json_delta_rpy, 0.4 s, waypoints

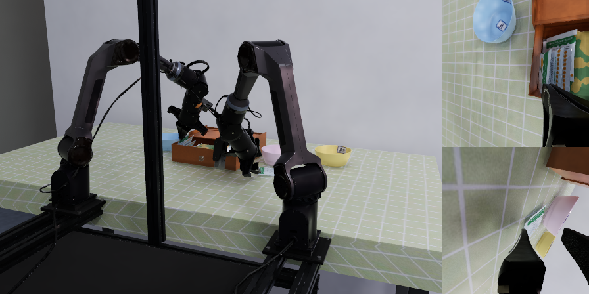R 352 -77 46, 77 -13 -63, 64 19 74, 49. L 398 196 94, 35 46 -82, 3 -88 -48, 0. Camera -841 -483 419, 89 39 -25, 40 -92 0

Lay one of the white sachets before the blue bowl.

{"right": {"position": {"x": 0.0, "y": 0.0, "z": 0.1}, "rotation": {"roll": 0.1, "pitch": -0.1, "yaw": 0.0}, "grip": 0.50}, "left": {"position": {"x": 2.6, "y": -26.9, "z": 83.2}, "rotation": {"roll": -2.8, "pitch": -4.8, "yaw": -4.3}}}
